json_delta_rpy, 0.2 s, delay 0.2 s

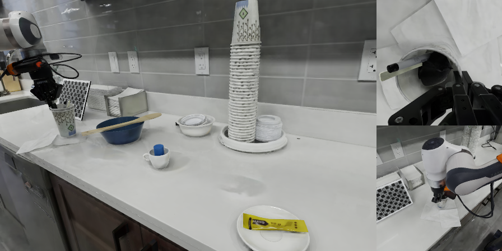R 516 396 129, 3 -11 -99, -47 87 -11, 7. Camera 130 -582 336, 75 57 -34, 59 -80 -6

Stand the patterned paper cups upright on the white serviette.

{"arm": {"position": {"x": -0.2, "y": 0.6, "z": 0.3}, "rotation": {"roll": -0.2, "pitch": 0.1, "yaw": 0.0}, "grip": 0.07}}
